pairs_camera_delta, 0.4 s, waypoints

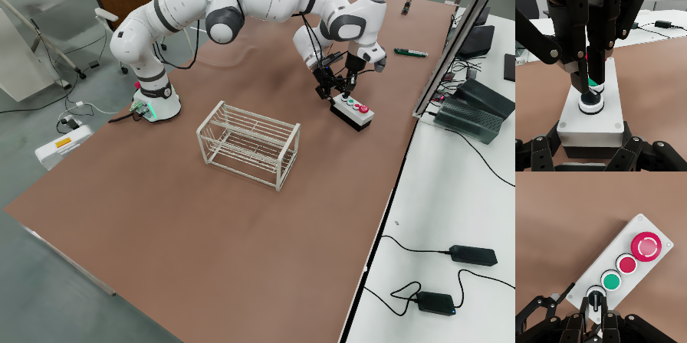R 372 -334 1144, 2 59 81, -21 79 -58, 19. L 358 -311 1206, 51 86 -2, -81 48 -34, 72. Camera 844, -2 -59 -81

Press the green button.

R: position x=+0 y=-2 z=-3 rotation rx=+0.2 ry=-0.2 rz=+0.2 grip=+1 | L: position x=+1 y=+0 z=+0 rotation rx=+0.7 ry=-0.3 rz=-0.1 grip=-40
